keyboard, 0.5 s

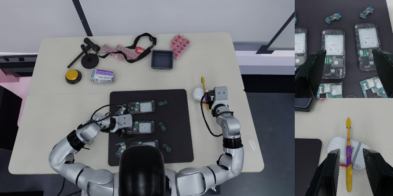R 268 858 367, -6 58 81, 100 1 7, 29. L -79 865 221, 71 71 0, 0 0 -100, 59. Camera 989, -2 92 38, 100 2 0

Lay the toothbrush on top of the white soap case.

R> r1
